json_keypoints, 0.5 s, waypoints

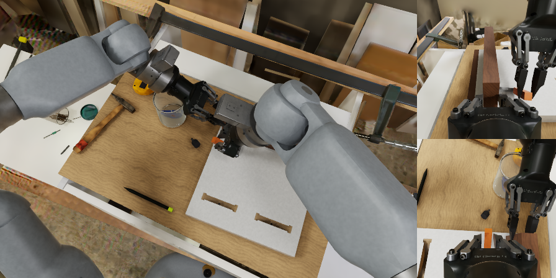R 421 111 466, 5 39 -92, 99 10 10, 22. L 488 114 458, 5 -82 -58, -100 -7 1, 28. Camera 167 18 1161, 34 15 -93, 42 -91 0
{"right": {"points": [414.7, 63.7, 576.2, 400.4, 108.5, 463.8, 442.0, 112.8, 468.1]}, "left": {"points": [481.8, 211.8, 526.8, 463.6, 112.3, 457.8, 511.5, 115.6, 457.3]}}

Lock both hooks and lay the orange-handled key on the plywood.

{"right": {"points": [410.0, 65.1, 572.5, 408.4, 111.1, 461.1, 428.1, 113.2, 463.5]}, "left": {"points": [481.8, 211.6, 526.8, 477.6, 113.1, 457.7, 497.5, 114.5, 457.4]}}
